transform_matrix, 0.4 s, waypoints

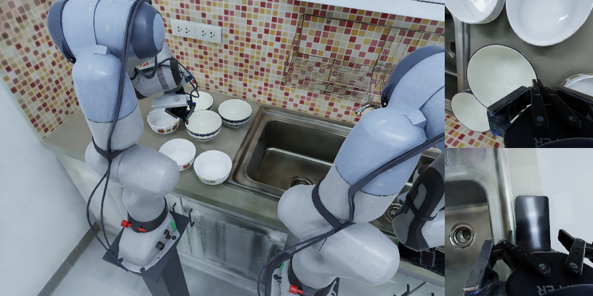R 218 -576 34, -4 -37 -93, -99 12 0, 88. L 430 337 96, 5 -20 -98, -26 94 -21, 4. Camera -364 -148 903, 64 26 -73, 37 -93 -1
right matrix: -0.107 -0.993 -0.042 0.218 -0.921 0.115 -0.372 -0.576 0.374 -0.001 -0.927 0.034; gripper: 0.088
left matrix: -0.965 -0.258 0.050 0.430 -0.263 0.944 -0.201 0.337 0.004 -0.207 -0.978 0.096; gripper: 0.004

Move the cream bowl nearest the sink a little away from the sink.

right matrix: -0.108 -0.993 -0.044 0.217 -0.922 0.117 -0.368 -0.574 0.371 0.001 -0.929 0.032
left matrix: -0.965 -0.258 0.049 0.430 -0.262 0.944 -0.201 0.337 0.005 -0.207 -0.978 0.096; gripper: 0.000
